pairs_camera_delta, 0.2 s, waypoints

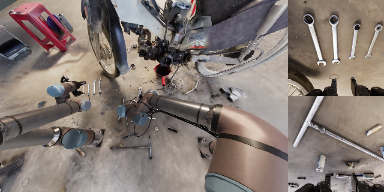R 66 89 724, 67 -1 74, -45 -80 40, 41. L -594 -129 786, -15 -32 94, -96 27 -6, 29. Camera 782, -6 -41 -91

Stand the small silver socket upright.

R: position x=-6 y=-8 z=-3 rotation rx=-0.1 ry=-0.7 rz=-1.5 grip=-1 | L: position x=+0 y=+0 z=+0 rotation rx=+0.1 ry=+0.0 rz=-0.1 grip=+1
